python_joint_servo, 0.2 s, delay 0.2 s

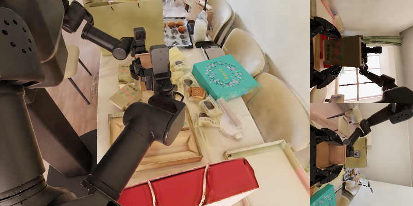R joints -20 -52 44 -123 -39 12 43, 307 37 363, -6 97 -23, 100 6 0, 70. L joints 3 30 -27 -87 37 -29 -68, 303 21 295, 7 -97 23, -100 -7 0, 86. Camera 243 -513 838, 9 59 -80, 99 -15 0
right.servo_j([-0.351, -0.909, 0.761, -2.141, -0.673, 0.210, 0.755])
right.gripper.move(0.070)
left.servo_j([0.054, 0.517, -0.480, -1.511, 0.640, -0.508, -1.181])
left.gripper.move(0.086)

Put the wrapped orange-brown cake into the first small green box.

right.servo_j([-0.362, -0.998, 0.714, -2.190, -0.716, 0.240, 0.773])
right.gripper.move(0.064)
left.servo_j([0.073, 0.698, -0.480, -1.714, 0.456, -0.282, -0.989])
left.gripper.move(0.081)
